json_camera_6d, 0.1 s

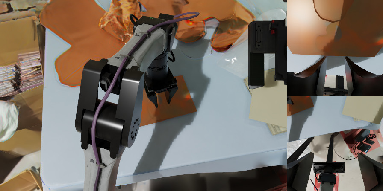R 239 -25 470, 9 6 99, 100 2 -9, 87. L 51 14 776, 6 52 85, 95 -28 11, 33. Camera 721, -7 -51 -86
{"right": {"position": [0.239, -0.025, 0.470], "rotation": [0.025, -0.998, 0.053, 0.996, 0.020, -0.091], "gripper": 0.087}, "left": {"position": [0.051, 0.014, 0.776], "rotation": [-0.293, -0.805, 0.516, 0.954, -0.280, 0.105], "gripper": 0.033}}

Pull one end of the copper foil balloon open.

{"right": {"position": [0.239, -0.025, 0.470], "rotation": [0.025, -0.998, 0.053, 0.996, 0.020, -0.091], "gripper": 0.087}, "left": {"position": [0.053, 0.016, 0.783], "rotation": [-0.293, -0.811, 0.507, 0.954, -0.283, 0.099], "gripper": 0.032}}
